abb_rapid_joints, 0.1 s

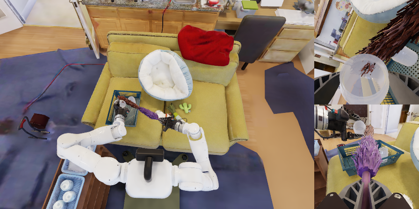R joints -93 -59 85 -113 14 29 55, 426 -29 210, 41 83 -37, 90 -44 0, 5. L joints 4 -22 35 -119 -51 30 54, 547 286 224, 94 12 -32, -23 -49 -84, 64. Camera -109 -45 1403, 49 3 -87, 6 -100 0
T_ROB_R: MoveAbsJ [-92.7,-58.8,84.9,-113.1,14.1,28.6,54.5], vmax, fine, tool0;
T_ROB_R: g_MoveTo 4.7;
T_ROB_L: MoveAbsJ [4.0,-21.8,35.0,-119.4,-51.0,30.3,53.5], vmax, fine, tool0;
T_ROB_L: g_MoveTo 64.1;

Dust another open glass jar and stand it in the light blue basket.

T_ROB_R: MoveAbsJ [-102.6,-53.5,96.2,-114.5,18.6,23.5,59.7], vmax, fine, tool0;
T_ROB_R: g_MoveTo 0.0;
T_ROB_L: MoveAbsJ [9.6,-28.8,37.3,-115.4,-48.2,35.8,66.0], vmax, fine, tool0;
T_ROB_L: g_MoveTo 23.7;
